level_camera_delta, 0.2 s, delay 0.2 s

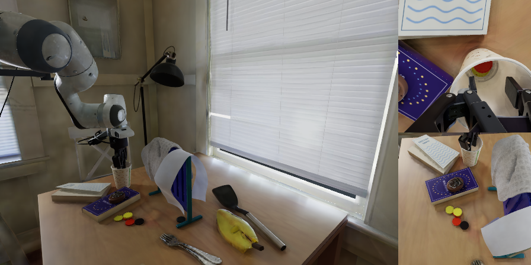R -358 399 901, 0 100 1, -5 -1 100, 41. Camera 481, 0 24 97, 100 1 0

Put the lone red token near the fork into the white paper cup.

R498422496500500500499
